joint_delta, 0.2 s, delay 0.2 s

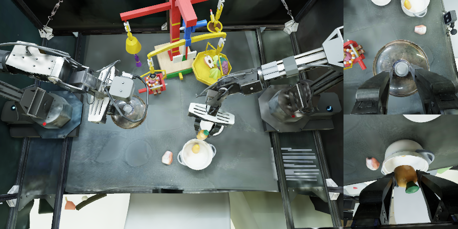R joints 2 0 32 32 50 93, -113 -116 112, -42 17 -89, -33 -94 -2, 32. L joints -10 -21 22 0 60 -1, -59 131 261, -9 -47 -88, -98 18 1, 25. Camera -257 -3 828, 29 0 -96, -2 -100 0

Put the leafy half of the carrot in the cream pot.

R515554417477612365468 L500500500500500500475
